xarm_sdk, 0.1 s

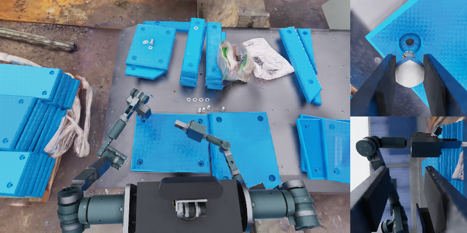R 408 11 284, 45 89 -1, -4 1 -100, 30. L 534 237 117, -5 1 -100, -62 -79 3, 22. Camera 27 42 1396, 36 -2 -93, -3 -100 1
right.set_servo_cartesian([408.3, 10.7, 284.1, -90.3, 2.1, -27.0])
right.set_gripper_position(322)
left.set_servo_cartesian([534.2, 236.9, 117.3, 178.5, 2.4, -38.1])
left.set_gripper_position(236)

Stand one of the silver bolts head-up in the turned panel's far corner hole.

right.set_servo_cartesian([408.3, 10.6, 284.2, -90.4, 2.1, -26.9])
right.set_gripper_position(321)
left.set_servo_cartesian([534.7, 237.1, 109.4, 178.5, 2.5, -38.2])
left.set_gripper_position(161)
